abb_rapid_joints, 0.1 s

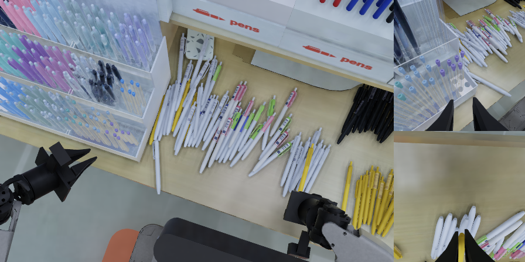R joints -10 -58 53 132 70 27 68, 325 -135 62, 26 17 -95, -8 98 15, 7. L joints -58 17 35 -139 16 20 47, 255 328 181, 71 -49 -50, -57 -82 -1, 20. Camera 154 53 1193, 22 7 -97, 32 -95 0
T_ROB_R: MoveAbsJ [-9.8,-58.2,52.7,132.3,70.1,26.8,67.9], vmax, fine, tool0;
T_ROB_R: g_MoveTo 6.7;
T_ROB_L: MoveAbsJ [-58.2,17.4,35.1,-138.7,16.3,19.7,46.6], vmax, fine, tool0;
T_ROB_L: g_MoveTo 19.9;

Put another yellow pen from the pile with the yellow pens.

T_ROB_R: MoveAbsJ [-8.9,-63.7,51.7,132.7,70.4,27.9,64.3], vmax, fine, tool0;
T_ROB_R: g_MoveTo 0.9;
T_ROB_L: MoveAbsJ [-58.1,17.4,35.4,-138.7,16.6,19.8,46.7], vmax, fine, tool0;
T_ROB_L: g_MoveTo 20.7;
